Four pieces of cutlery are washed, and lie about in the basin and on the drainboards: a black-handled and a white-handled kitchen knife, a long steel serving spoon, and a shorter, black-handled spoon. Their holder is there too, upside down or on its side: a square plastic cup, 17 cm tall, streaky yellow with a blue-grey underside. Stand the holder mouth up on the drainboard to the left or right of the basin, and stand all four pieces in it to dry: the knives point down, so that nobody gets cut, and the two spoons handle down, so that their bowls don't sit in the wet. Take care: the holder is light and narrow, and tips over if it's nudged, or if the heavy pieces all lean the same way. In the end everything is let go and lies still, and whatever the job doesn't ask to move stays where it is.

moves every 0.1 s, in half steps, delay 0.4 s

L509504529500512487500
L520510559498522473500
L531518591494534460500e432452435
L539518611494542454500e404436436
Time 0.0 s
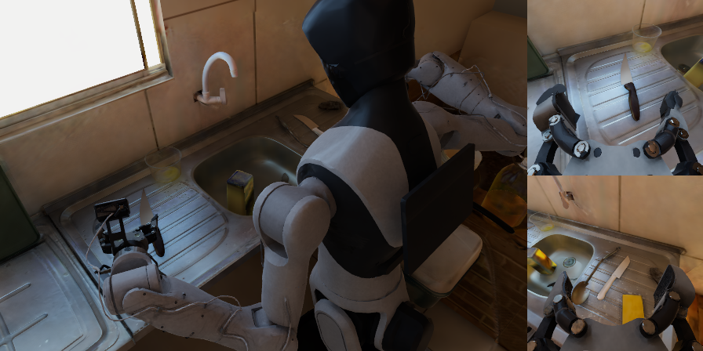C541 R574657563411524539540500592121e672658474 L414684413465523591593500536120e502710353

L547528615488546454500
L550526614484546457500
L554520613477544467495e380424512
L558516612474544477495e380416531
L566518603467542489495
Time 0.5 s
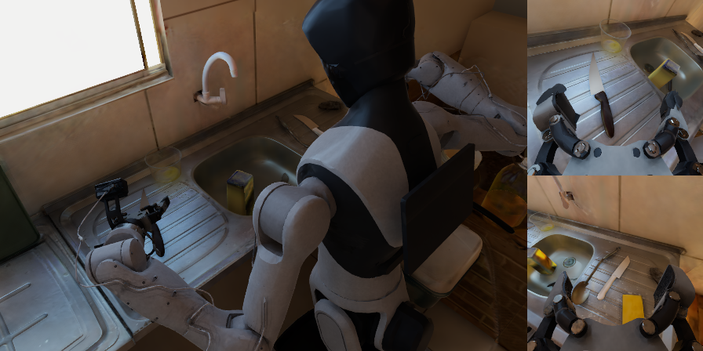C541 R574657563411524539540500592121e672658474 L422686434499531595595470511120e488701345

L573516599461542497500
L577506591461542510500e425452614
L575500586462540520500e429428608
L571500568461534531500
L570502558459532538500
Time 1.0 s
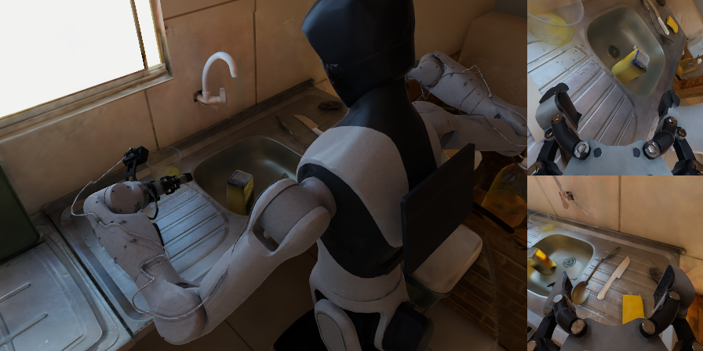C541 R574657563411524539540500592121e672658474 L438693461542548577584447487115e460684355

L569500546463532541500e459374590
L562498537464530545500
L556498533464528547495
L558498532465528549495
L556498531465526549500
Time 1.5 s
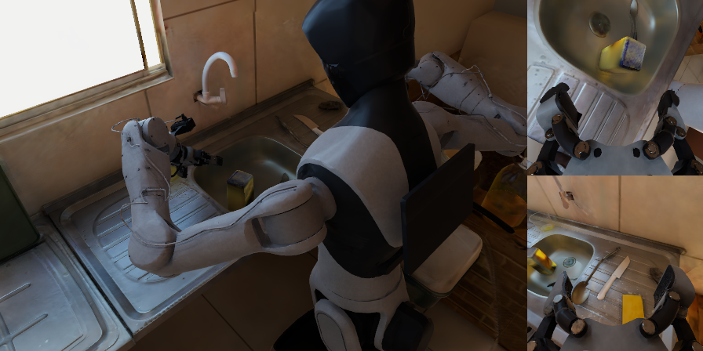C541 R574657563411524539540500592121e672658474 L457695479547579539588459477115e446665381

L553498529467526548500
L543520524469524547500
L538542520470522545500e602430613
L521554506481512527500
L499554498495504510500
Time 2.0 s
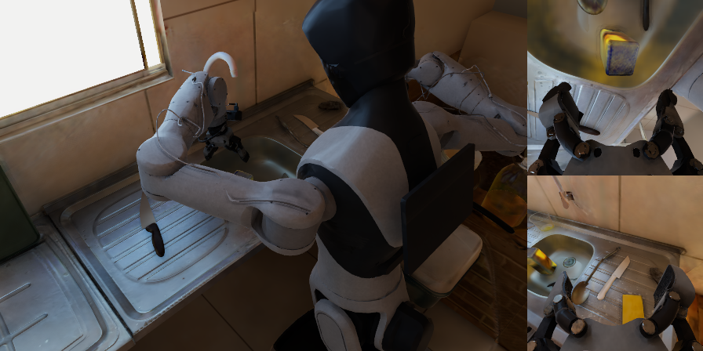C541 R574657563411524539540500592121e672658474 L474696488516599502592486463110e449635408

L492534494
L501514496e507492502
Le508488504
hold
hold
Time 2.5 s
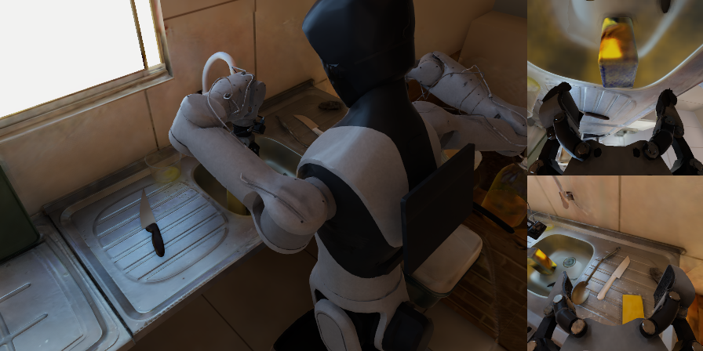C541 R574657563411524539540500592121e672658474 L480706490492599485588500453110e464622427

hold
hold
hold
L501514496
L502530493
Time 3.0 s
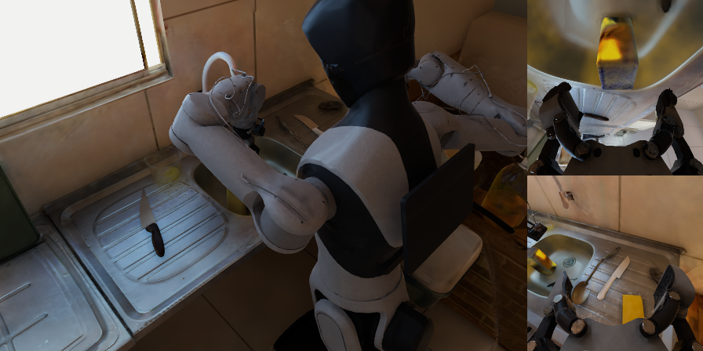C541 R574657563411524539540500592121e672658474 L480707490492599485588500453110e464622427

L498548488
L496560487e509500510
L496554489e514494510
L491540490
L494520495499500503460
L499508496498500501460
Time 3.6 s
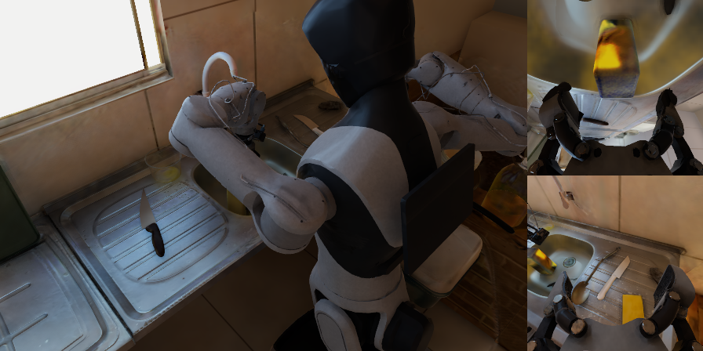C541 R574657563411524539540500592121e672658474 L481714489492599486588500453110e464624428

L500502500500500500460
L499500498500500500460
L499500498500500500460
L499500498500500500460
L500500500500500500460
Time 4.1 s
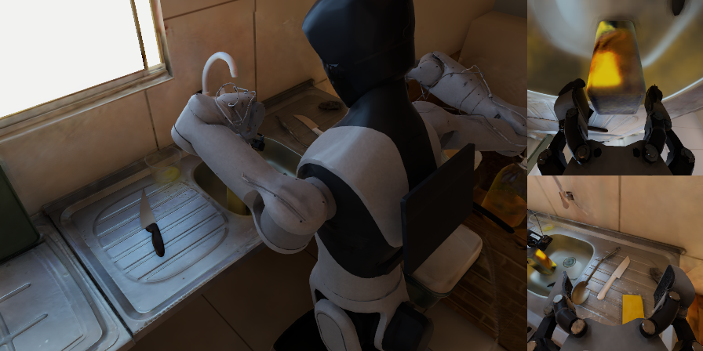C541 R574657563411524539540500592121e672658474 L480720488492598485588500453075e465624429

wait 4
R485498498481500500500 L501472502503500501490
R470494499460500500500 L502444506504502501490
R453490498444500501500 L515418529521510506490
R445488498431502501500 L527412546537516511490e511428467
R438486496427500500500 L536414556546522513490e511430463
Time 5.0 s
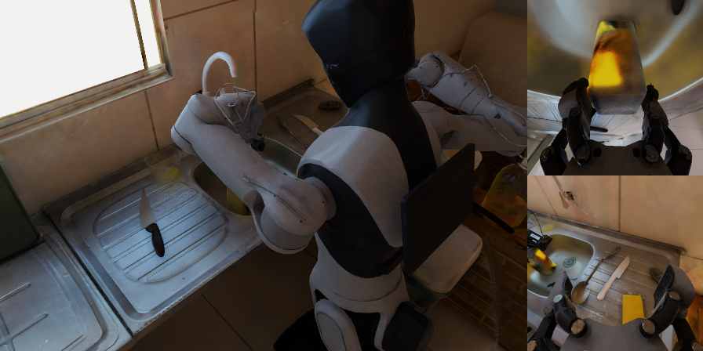C541 R573657563411525539540503591121e672657476 L480720488491598485588500453070e465622428

R438484496427500500500 L534418556547522515490
R439484498427500502500 L538422555546522513490
R439484498427500502500 L540422555546524513490
R439484500427500500495 L540424555546524513490
R437484499427500502495 L540424555546522513490e496486480
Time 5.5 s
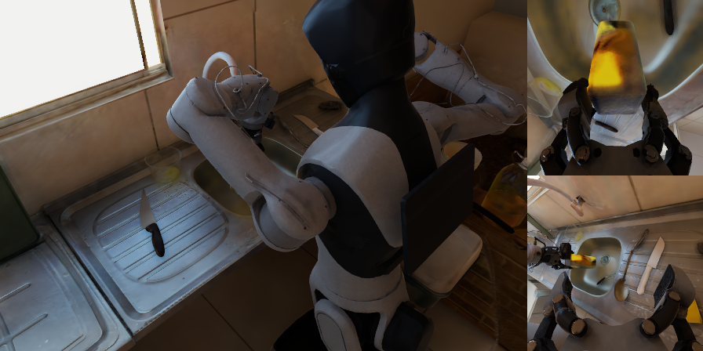C541 R561655563412543519542554573121e666652494 L485701498483598513582521446070e466610422

R437484499425502502495 L540424553546522513490e495494485
R439486500425502501500 L542426554545522511490
R432494496431500501500 L542426554544522513490
R426502492437500501500 L540426555546522513490
R434514489464500499500 L541428552546522513490e499504504
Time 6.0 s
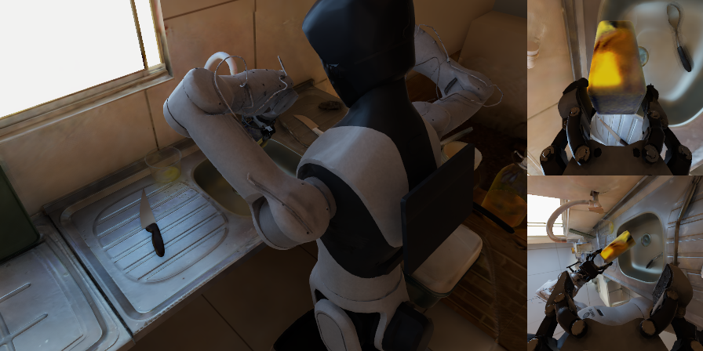C541 R546651562411545489542588521117e652650514 L494681513479580556566554448070e467602415

R446520488489500499500 L537430551544522513490e499508511
R472512490 L537444543537518510490
R491508492 L527456533528514508490
L512480519514508504490
L500494506
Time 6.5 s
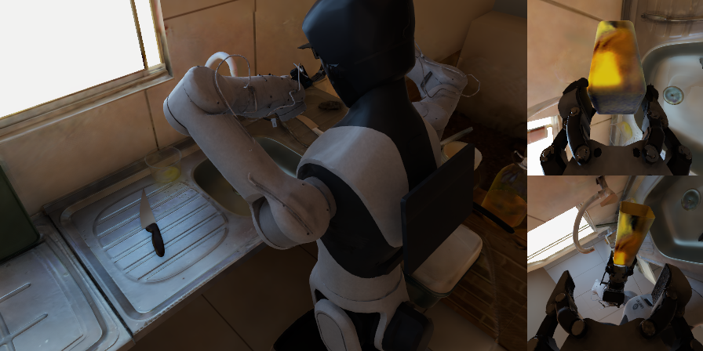C541 R529651560411534470541588476115e639651525 L504660528486546588548581466070e468601415

hold
hold
hold
hold
hold
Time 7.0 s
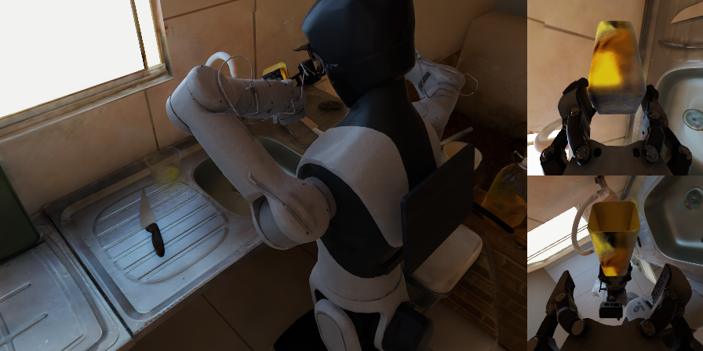C541 R527652559411534470541588476115e637651526 L509653533492530595542588476070e469601416

R487504498
R474510498
R458516488500496500500
R451520484
R448522481
R447522479
R456518480
R464514484
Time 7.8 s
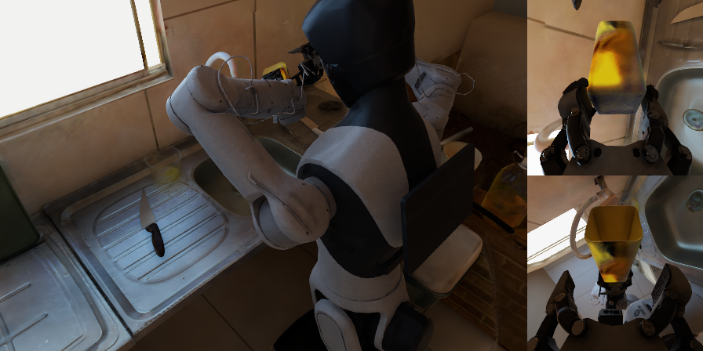C541 R521654558411533469541588476115e635652527 L509653533492530595542588476070e469601416

R481506491498500501460
R494502494498498501460
R500500500500500500460
R500500500502500499460
R500502500502500499460
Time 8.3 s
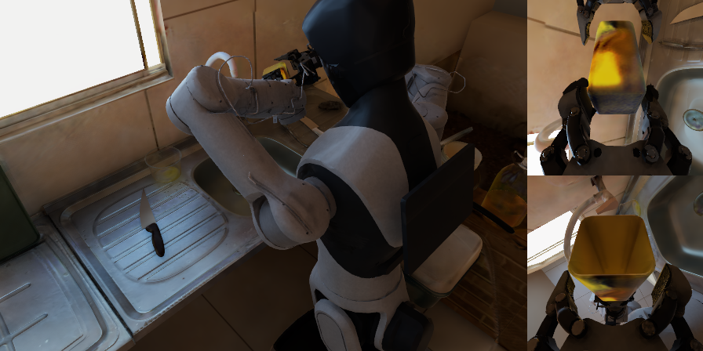C541 R510658554411533469541588476109e629653529 L509653533492530595542588476070e469601416

R500502500499500498460
R500502500499500498460
hold
hold
hold
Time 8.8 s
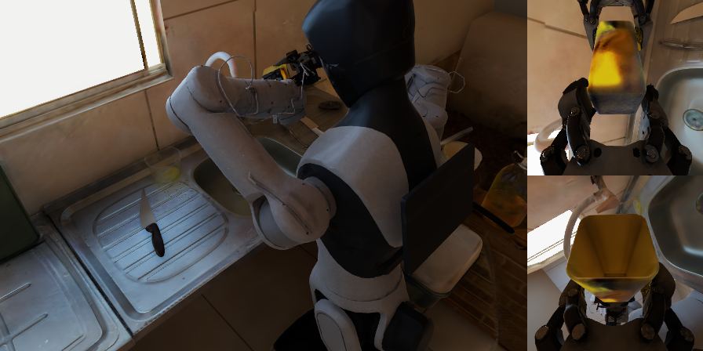C541 R510658553411533468541588476083e629653530 L509653533492530595542588476070e469601416

hold
L500500500500500500524
L500500500500500500524
L500500500500500500520
R498494501 L501504497498500501505
R498494501 L501504497
R500494500 L501506497
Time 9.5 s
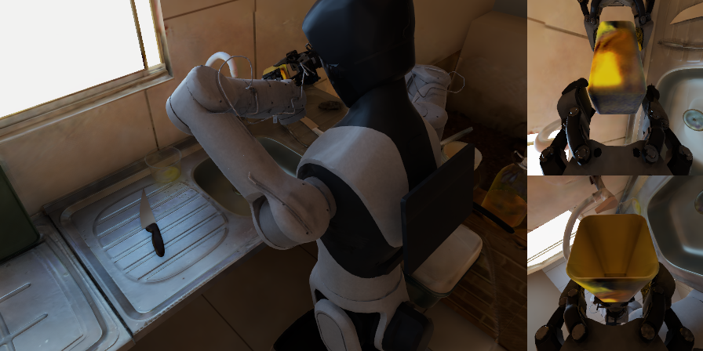C541 R510659553411534468542587476083e629653530 L509652533492530595542588476080e469601416

R500496500 L502504499
L501494468
L502484439
L482474409501506491500
L462474390503510482500
R505508469514494498490 L425486396504510472500e403566344
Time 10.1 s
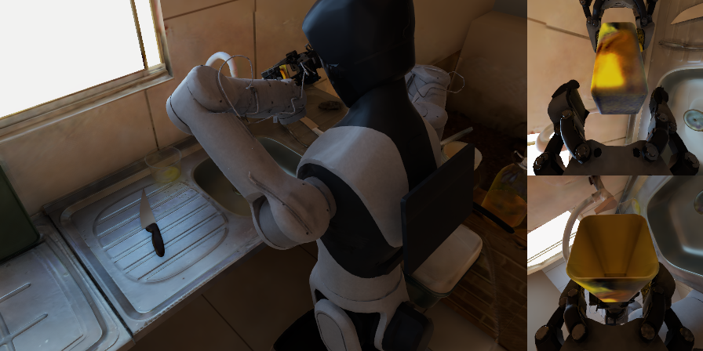C541 R509659553411534468542587476083e629653530 L509652532492530595542588476093e467601414

R508516439526490496490 L409500409502514466500e410600333
R501528401539484496490 L396506415501510462500
R492538381549482497490 L394504416503506461500
R472540370554480500490 L397504413501500464500
R459540375556478504490 L397506411499496465500
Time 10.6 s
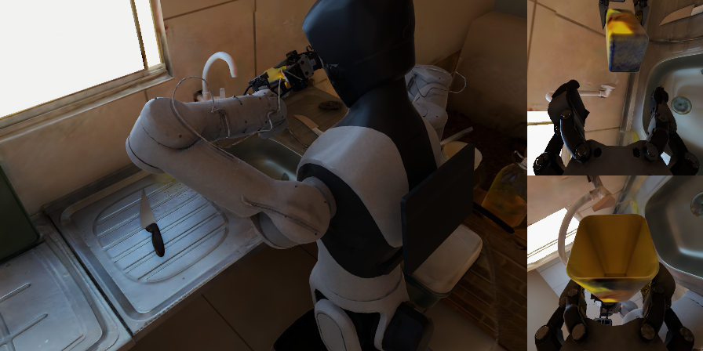C541 R510660550412536469543588482083e630653529 L499647509504529596551581473093e454607387

R443538379555478508490 L402502409499492465500e537592377
R434538384552478511490 L398500408499488465500e549586390
R427538387552478513490 L401502405499482465500
R422540390553478515490 L402502403497478465500
R417538394551476515490 L408502401494476468500
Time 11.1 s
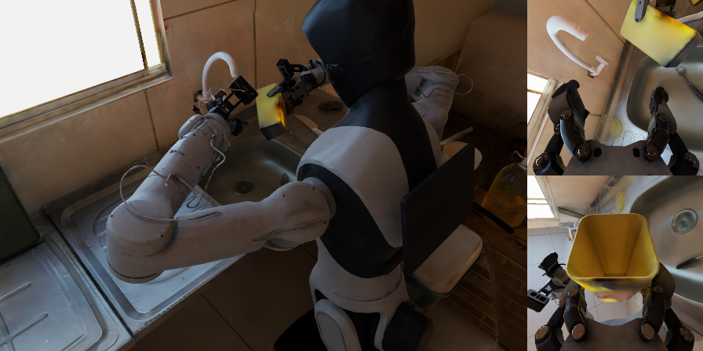C541 R503668522416549477541586531083e632653528 L474649486517526595574561470093e451630348

R413538397549478516490 L408500399492472469500
R409538403549480516490 L413500397490466469500
R407538403547478517490e367492498 L415500395490462469500
R405536410548478519490 L420500393487460473500
R402534415550480520490 L421502388485456471500e565498465
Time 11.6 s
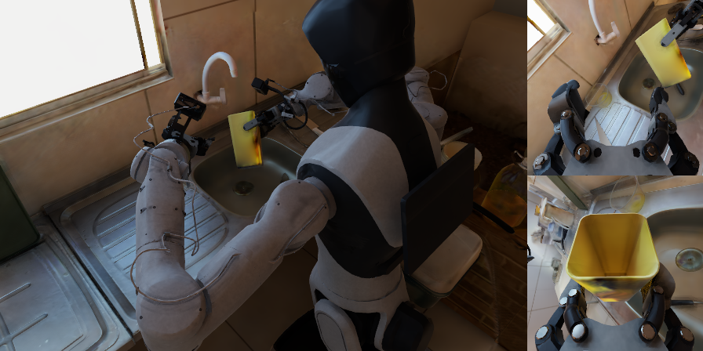C541 R483676497412545486521563575083e612654533 L451650462510526596593533482093e467646326

R400534416550482520490 L435498407487462477500e550486474
R400536416548480519490 L446504422486470483500
R423540436538484513490 L473502460495484491500
R447544458526490511490 L489498487499494498500
R473540481514496506490
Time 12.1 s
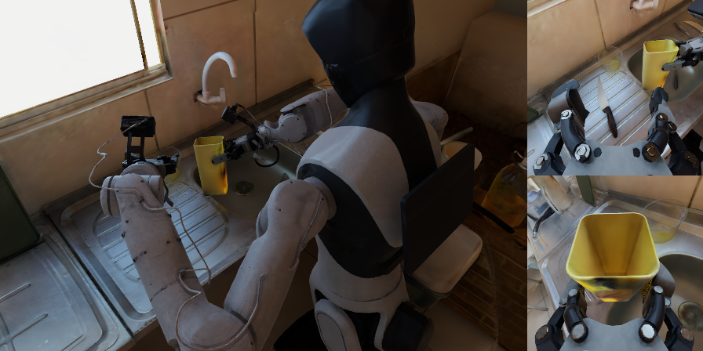C541 R458684475407534488497525597083e580653531 L431651435486538592599505514093e483652315

R491536492
R497520499
R499508498
hold
hold
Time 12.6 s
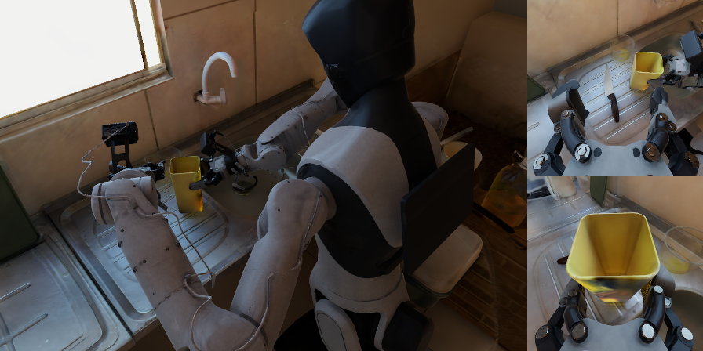C541 R443693463405528486486500599083e561653522 L426651427479542588597500523093e487651313

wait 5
R500500500500500500526
R500500500500500500526
R500500500500500500521
R500500500500500500505
hold
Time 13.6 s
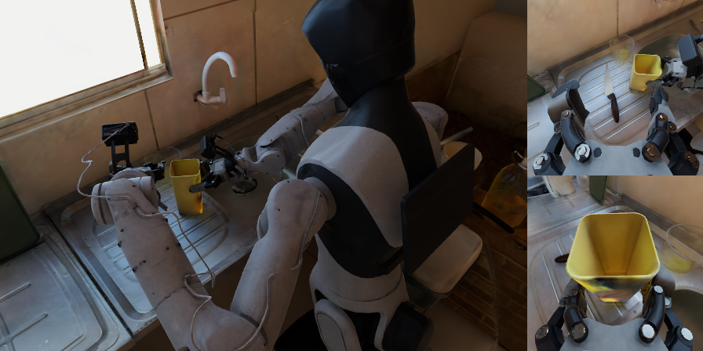C541 R443695463405528486486500599084e560654521 L426651427479542588597500523093e487651313

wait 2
R531492505
R560484511
R591480530507488496500
R611482545515480493500
R606492576526472490493
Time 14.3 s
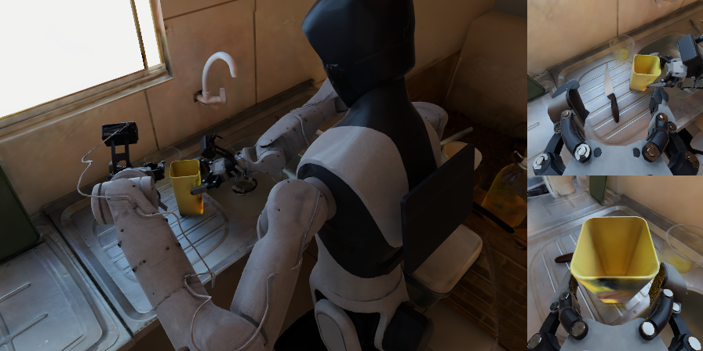C541 R444694463405528487486500599107e562653522 L426651427479542588597500523093e487651313

R600506584533462485493
R591508604538462486489
R589508602538460486493
R587508605538462486490
R586508607538462486493
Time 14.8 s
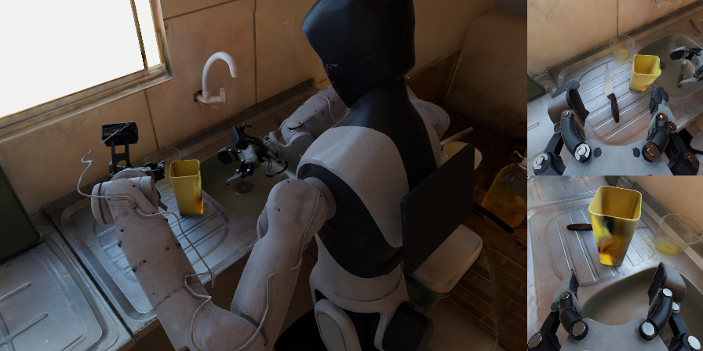C541 R468692472411536472466489593103e584642532 L426651427479542588597500523093e487651313

R585508605538462486490
R583506604536462487493e553498494
R585508599536460487490e540502494
R584506600536460487493
R585506597536460487490
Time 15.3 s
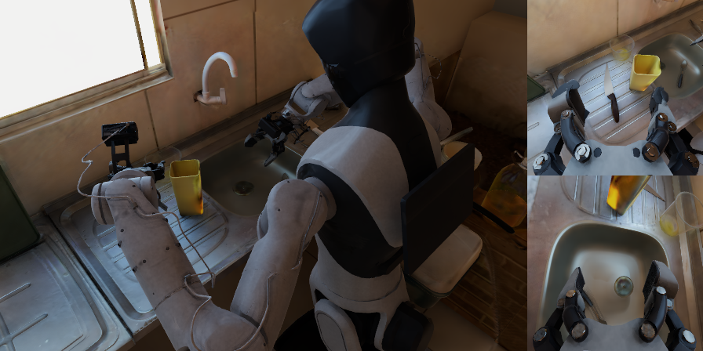C541 R493696495433560456430468564088e608631532 L426651427479542588597500523093e487651313

R584506595536460487493
R586506593535460485490e503448482
R589508596537460484493
R589508596537458484490
R590510593535458485493
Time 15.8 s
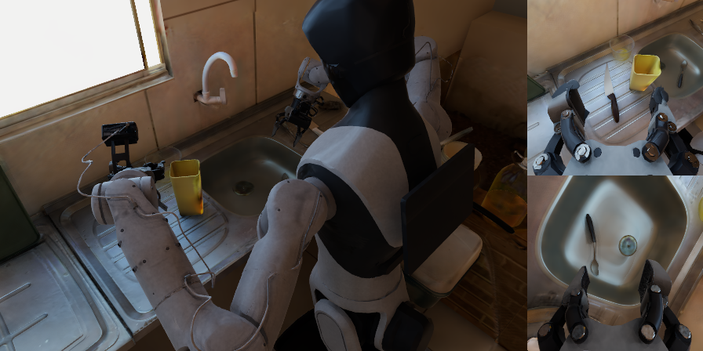C541 R516700520461582459408465518073e616630531 L426651427479542588597500523093e487651313

R590510593535458485491e501450477
R592510593536460482493e505454475
R586522586534464483492
R575540571527468487494
R543552537515482493500
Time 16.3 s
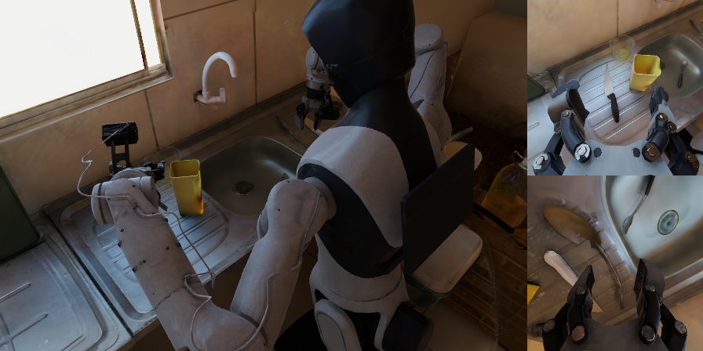C541 R539703544486597478407480469059e618620527 L426651427479542588597500523093e487651313

R516556510504496499500
R504536499
R503514497
hold
hold
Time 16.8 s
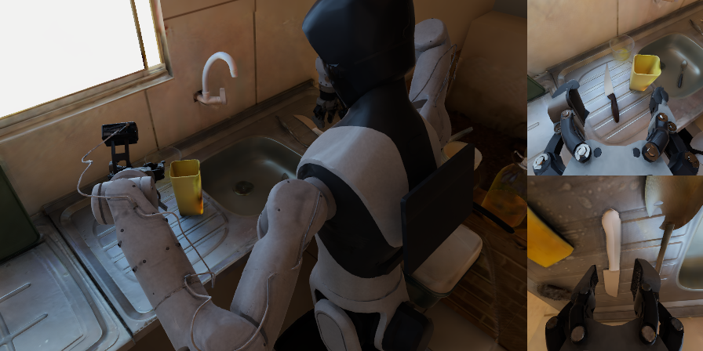C541 R556712561499600500417500444050e619616525 L426651427479542588597500523093e487651313

R501512497
R503522495
R503532495
R503534497
R501528497
R499520498
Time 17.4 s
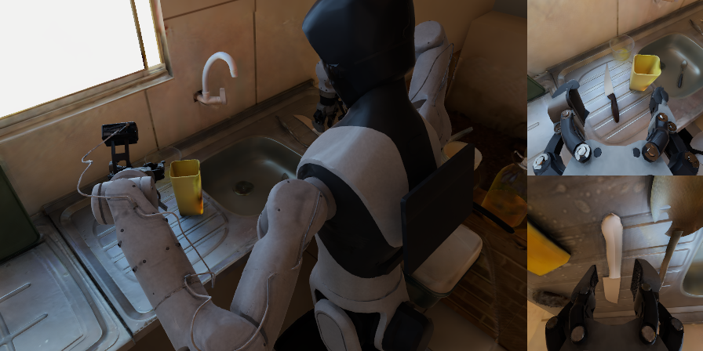C541 R556716561499600500418499443050e619618526 L426651427479542588597500523093e487651313

R497510499500502500460
R499504498500502500460
R498500501500500500464
R498500501500500500477
R498498501500500500477
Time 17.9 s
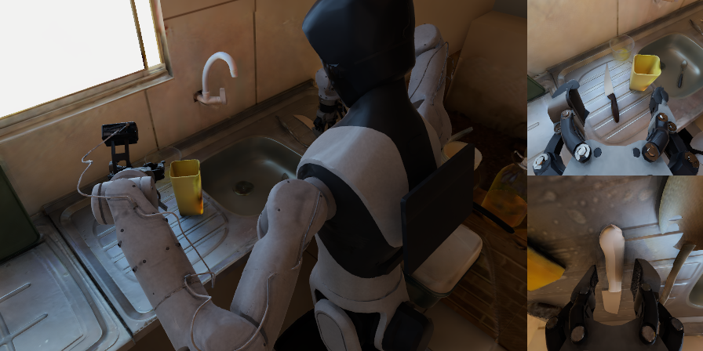C541 R557723560500600500417500444043e618621527 L426651427479542588597500523093e487651313

R499498498500500500477
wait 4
R497470499498502501490
R494440495
R466420477487510506490
R441416453476520512490
R424422446471524515490
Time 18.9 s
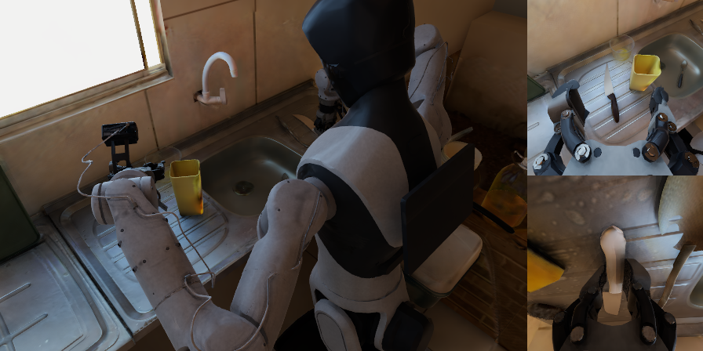C541 R557722560500600499417500444024e618620527 L426651427479542588597500523093e487651313

R420430439467526516490
R420436437465528515490
R419436435465526515490
R419436435465526515490
R419438435465526515490e480490498
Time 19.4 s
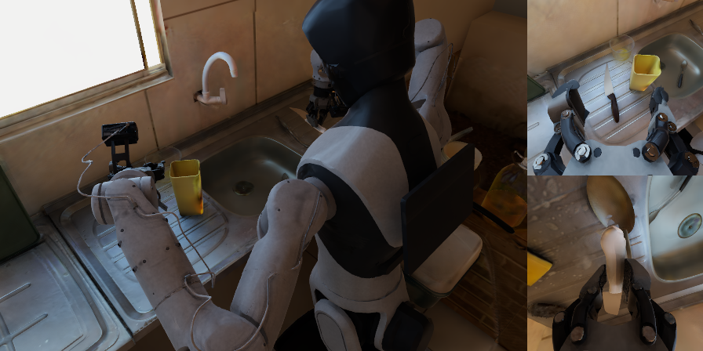C541 R545703549490598480410483460024e617616525 L426651427479542588597500523093e487651313

R419438435465526515490e480486496
R424438438466528513490
R423436436466528513490
R424438432465526515490
R424438432465524515490e486476490
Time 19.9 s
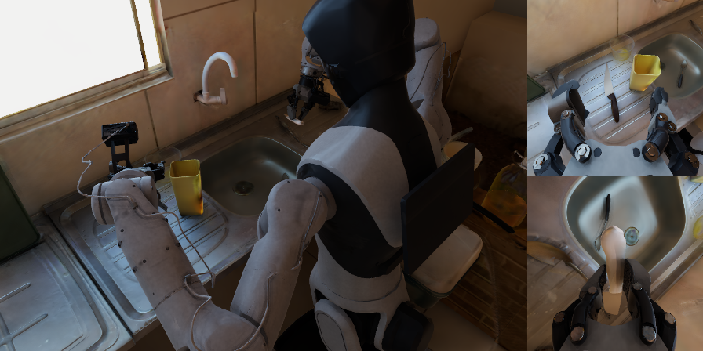C541 R523686530469583454408462493024e613616526 L426651427479542588597500523093e487651313

R426438431464526513490e480464483
R427440435468526512490
R427440435466526513490
R427440433466526513490
R428438430466526513490
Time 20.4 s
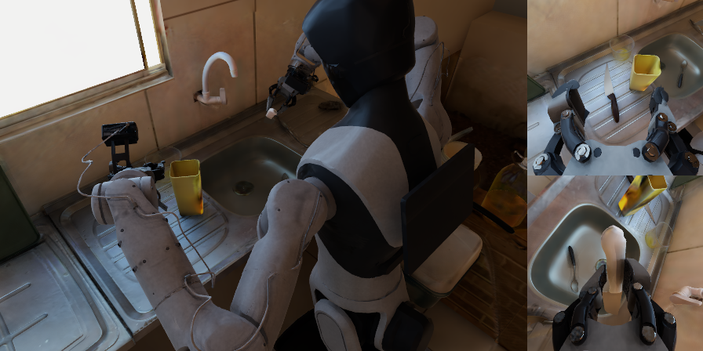C541 R502668513445559441417454531024e610614525 L426651427479542588597500523093e487651313

R427436428466524513490
R427436427466524513490
R427438427466526513490
R429440426466524513490e456502499
R428440424466524513490e446508500
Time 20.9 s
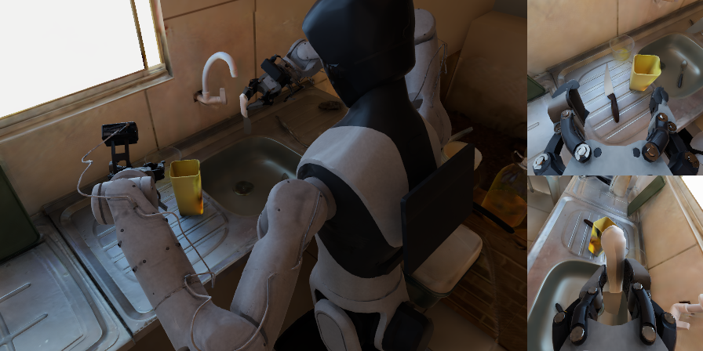C541 R481651497423530443436460566024e605608522 L426651427479542588597500523093e487651313

R428438424464524513490
R429438420464522513490
R427436420465522515490
R448474441476516512490
R469512461485508507490
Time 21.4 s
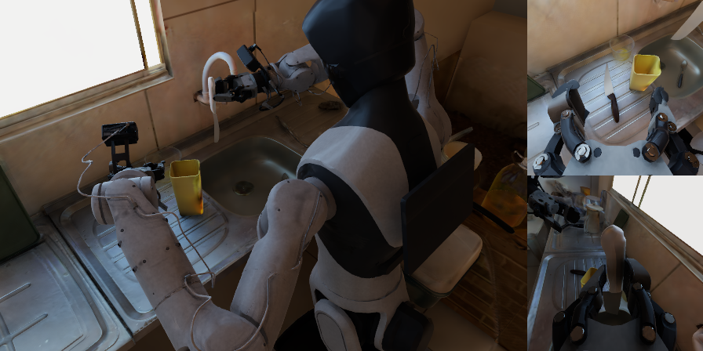C541 R461633480408503461461479590024e593606520 L426651427479542588597500523093e487651313

R486522488492504500490
R494508495
hold
hold
hold
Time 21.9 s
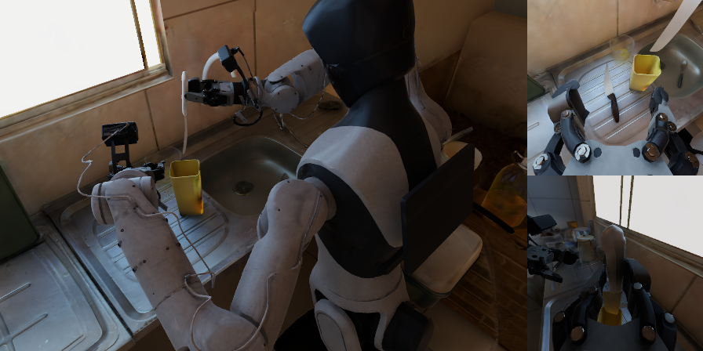C541 R448625467404487476476497597024e577608516 L426651427479542588597500523093e487651313

hold
R498516501499502503490
R496532499497502505490
R497568497
R497590499
R500602500
R502600499
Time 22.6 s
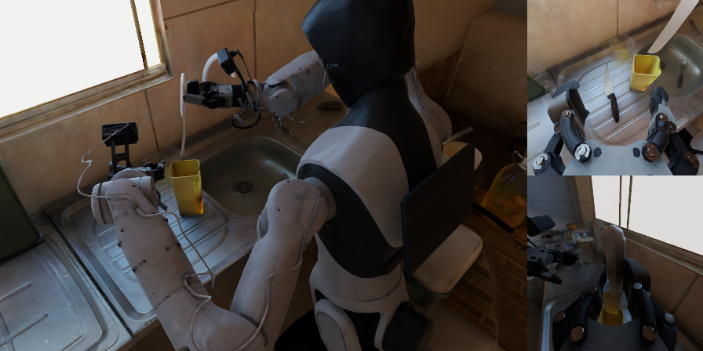C541 R448627467404485477477498597024e574610517 L426651427479542588597500523093e487651313

R500600500
R500600500e470564511
R501594502e474566512
R503590503
R507572502
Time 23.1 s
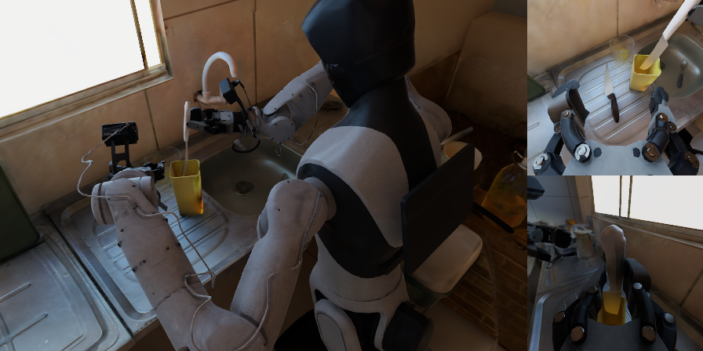C541 R447647466404484477477498597024e567620519 L426651427479542588597500523093e487651313

R513558502
R514538504
R512530505
R507516502
R504508501
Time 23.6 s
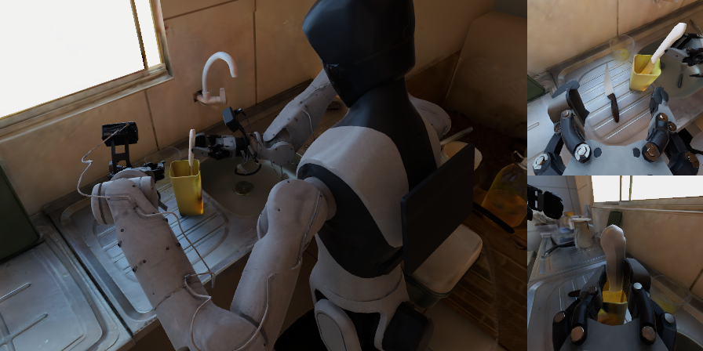C541 R448667467404484477477498597024e562632520 L426651427479542588597500523093e487651313

hold
hold
hold
hold
hold
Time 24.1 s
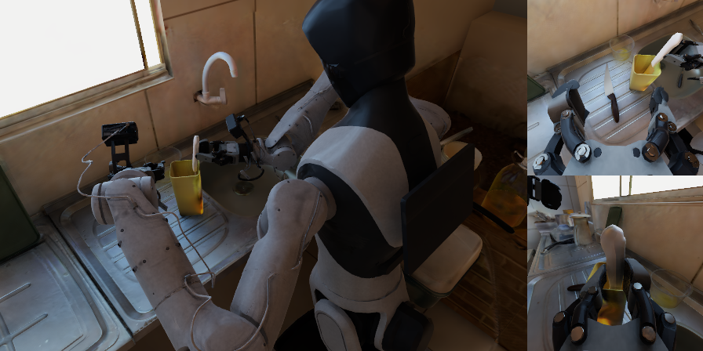C541 R450672467404485478478498597024e562635521 L426651427479542588597500523093e487651313

hold
hold
R500500500500500500527
R500500500500500500527
R500500500500500500522
R500500500500500500506
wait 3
R530498508
